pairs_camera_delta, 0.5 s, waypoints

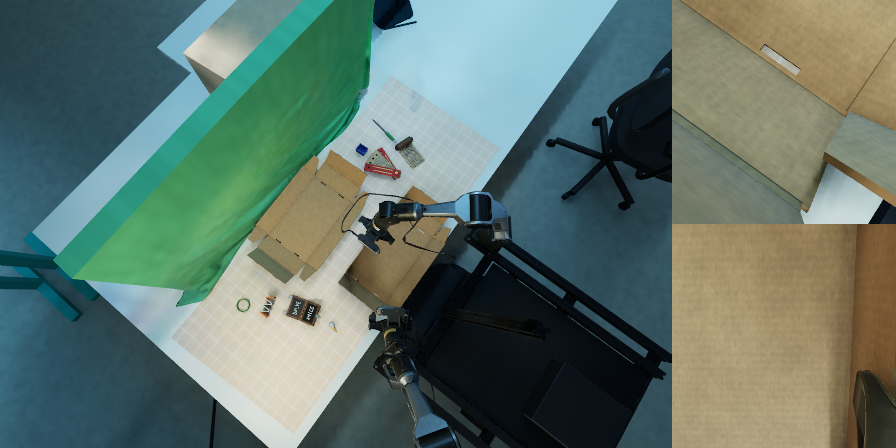R 135 50 1185, -11 38 92, -79 -59 15, 2. L 190 328 1154, 3 -27 96, 100 2 -3, 95. Camera 1218, 0 -21 -98

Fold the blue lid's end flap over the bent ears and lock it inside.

R: position x=+7 y=+3 z=+9 rotation rx=-0.3 ry=+1.9 rz=-0.2 grip=-2 | L: position x=-15 y=-47 z=-24 rotation rx=-4.8 ry=-8.9 rz=-3.7 grip=-35
